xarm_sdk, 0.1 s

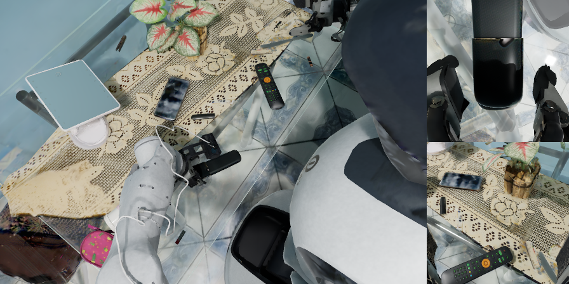R 354 -441 286, 88 38 -27, 40 -92 1, 120. L 376 15 25, -22 -34 -91, -84 54 0, 70. Camera 182 228 947, 21 -32 -92, -85 -53 0
right.set_servo_cartesian([354.0, -440.7, 285.7, 176.9, -74.2, 26.4])
right.set_gripper_position(850)
left.set_servo_cartesian([376.4, 15.2, 24.6, 179.8, -23.9, -122.5])
left.set_gripper_position(495)

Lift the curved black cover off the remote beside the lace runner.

left.set_servo_cartesian([377.9, 18.5, 18.7, 179.7, -23.1, -123.0])
left.set_gripper_position(486)
